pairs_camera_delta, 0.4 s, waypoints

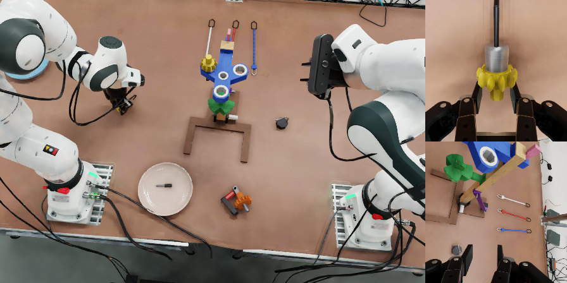R 246 -182 826, -34 -16 92, 8 -99 -15, 37. L -380 -130 1276, -18 52 84, 79 59 -19, 40. Camera 1153, 1 -39 -92

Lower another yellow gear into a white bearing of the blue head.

R: position x=+0 y=+0 z=+0 rotation rx=+0.0 ry=-0.1 rz=-0.2 grip=-1 | L: position x=+0 y=+0 z=-2 rotation rx=+0.2 ry=+0.0 rz=+0.0 grip=-40
